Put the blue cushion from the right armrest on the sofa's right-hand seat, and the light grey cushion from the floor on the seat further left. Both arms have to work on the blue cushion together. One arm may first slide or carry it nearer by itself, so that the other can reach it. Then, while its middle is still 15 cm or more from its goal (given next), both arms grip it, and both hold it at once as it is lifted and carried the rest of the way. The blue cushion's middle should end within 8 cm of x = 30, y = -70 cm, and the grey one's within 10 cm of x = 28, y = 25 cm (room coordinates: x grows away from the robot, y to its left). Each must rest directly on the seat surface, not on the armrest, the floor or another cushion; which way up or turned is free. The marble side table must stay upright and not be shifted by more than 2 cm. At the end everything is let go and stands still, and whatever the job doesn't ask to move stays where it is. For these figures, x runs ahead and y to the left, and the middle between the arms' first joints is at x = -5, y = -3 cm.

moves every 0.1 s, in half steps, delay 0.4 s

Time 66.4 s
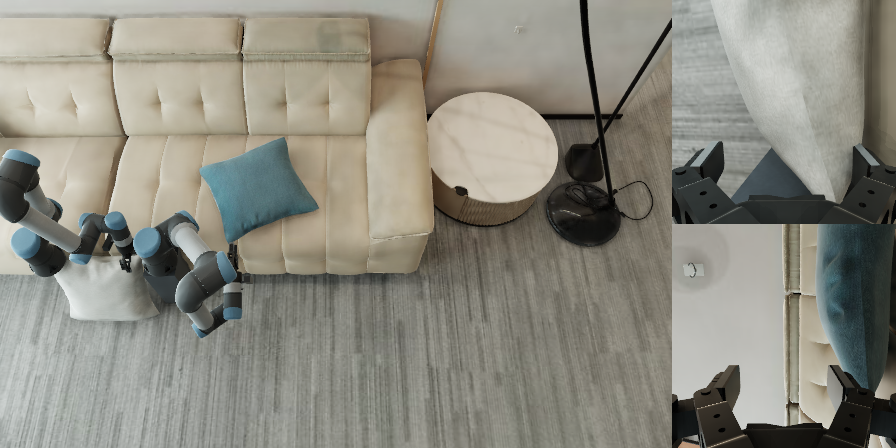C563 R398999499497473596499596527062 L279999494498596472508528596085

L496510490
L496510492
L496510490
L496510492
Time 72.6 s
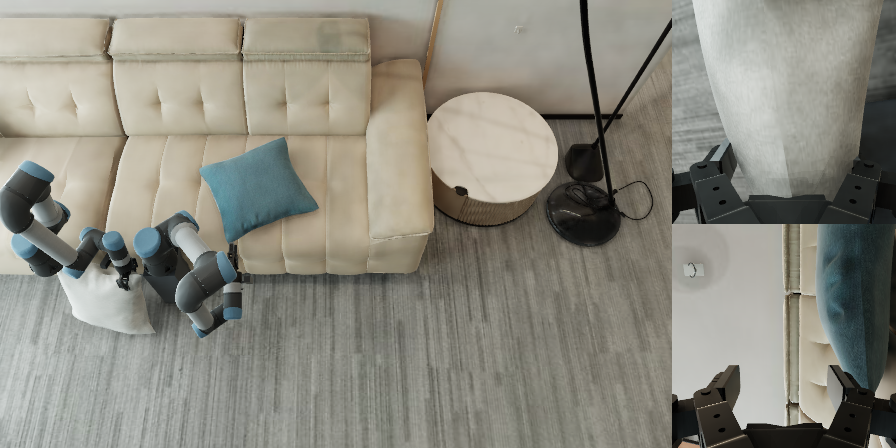C563 R398999499497473596499596527062 L280999473498596472523527593066

L515490471498510498490
L513490469498510496490
L516488467498510496490
L515488469496508496490
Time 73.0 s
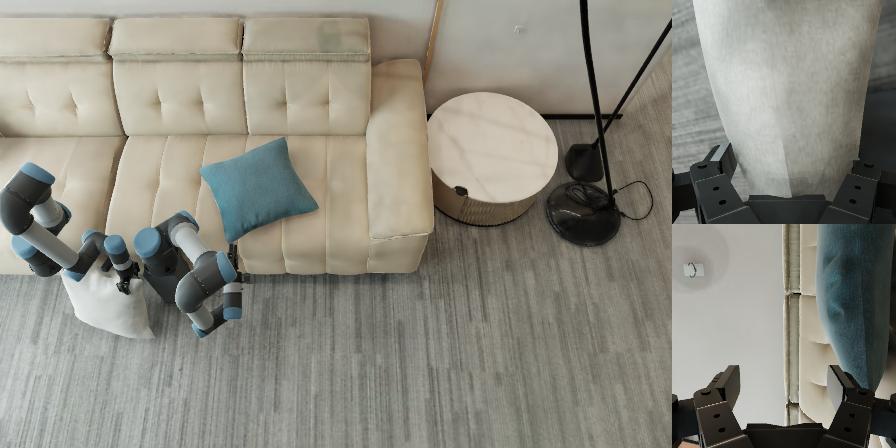C563 R398999499497473596499596527062 L282999468498596471529528592066

L518488467498508498490
L518488467496510498490
L518488467498510498490
L513490473498508498490
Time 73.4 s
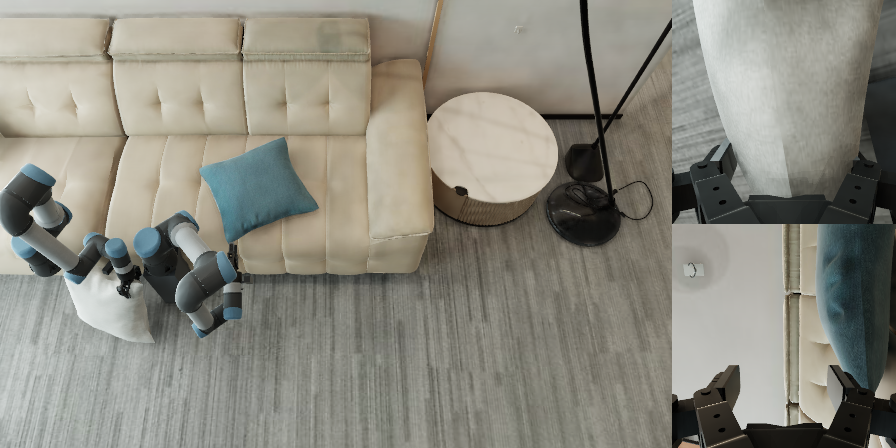C563 R398999499497473596499596527062 L284999463498596470534529589066

L511488471498508496490
L509486470498508496490
L509482468498508494490
L509480468500508494490
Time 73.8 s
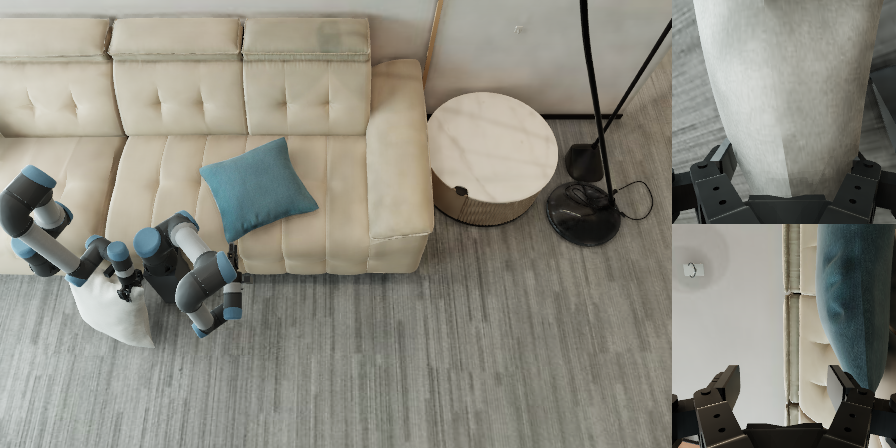C563 R398999499497473596499596527062 L287999458497595469539529587066

L512478467498508494490
L512478467498508494490
L512478467498508494490
L509480472498508494490
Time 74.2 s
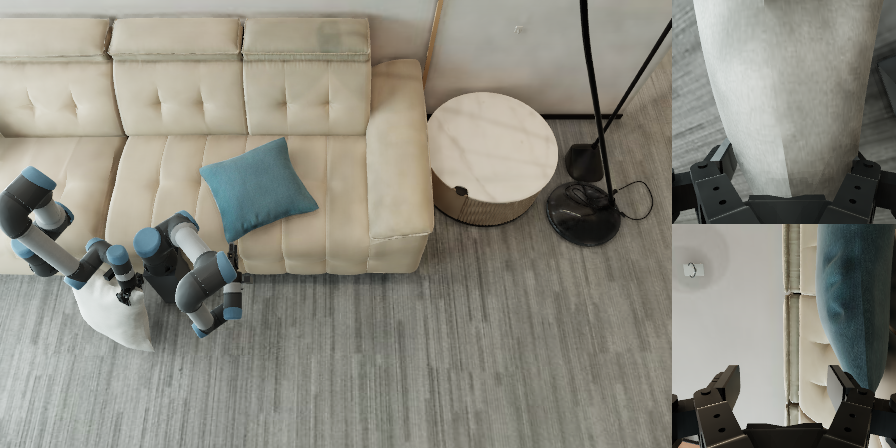C563 R398999499497473596499596527062 L288999453498595469544529585066

L507478474500506494490
L505474474500504492490
L503470472500504490490
L503470472498504490490
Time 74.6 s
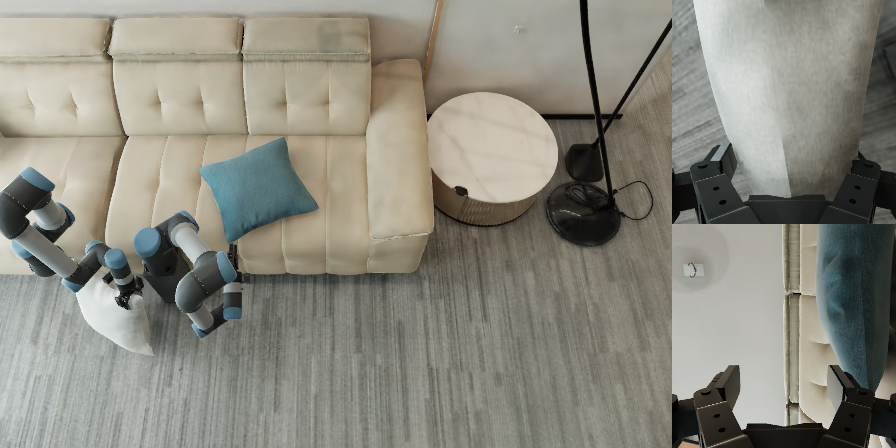C563 R398999499497473596499596527062 L289999448499595469549527583066

L501470472498504492490
L501470472500504492490
L501470472500504492490
L503474478500504492490
